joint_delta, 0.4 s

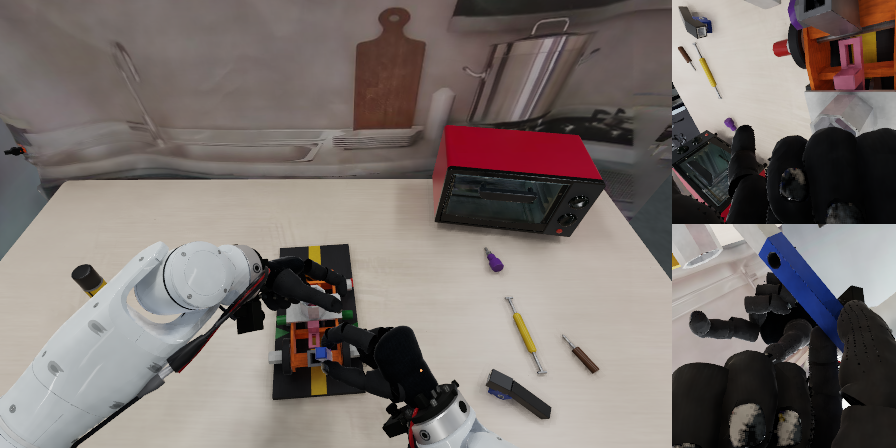R joints -99 -47 43 -109 -43 -7 -46, 300 9 218, -5 100 -5, -94 -6 -33, 10, tips 3 -145 188, 7 -163 181, -4 -127 90, 6 -125 86, 10 -127 69. L joints 70 -57 -55 -108 18 28 -44, 390 2 187, -47 -79 -40, 76 -12 -64, 59, tips -47 121 192, -38 192 188, -11 134 94, -1 132 79, 10 126 67. Camera 93 -15 699, 68 1 -73, 0 -100 -2

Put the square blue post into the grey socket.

R522451484564469456469490t500500500i500500500m500500500l500500500 L516486490465485604484502t500500500i500500500m500500500
